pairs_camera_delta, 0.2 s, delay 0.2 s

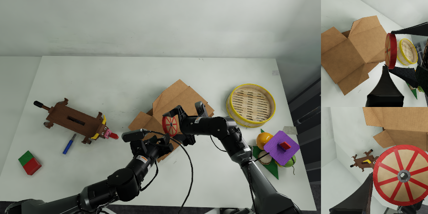R 42 69 742, -64 6 77, 39 89 25, 89. L 1 106 680, 41 -40 82, 82 -22 -52, 45. Camera 943, -2 -43 -91

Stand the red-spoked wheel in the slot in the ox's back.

R: rotation rx=+0.1 ry=+0.0 rz=-0.1 grip=-41 | L: position x=+10 y=-13 z=+24 rotation rx=+0.1 ry=-0.3 rz=-0.5 grip=-1
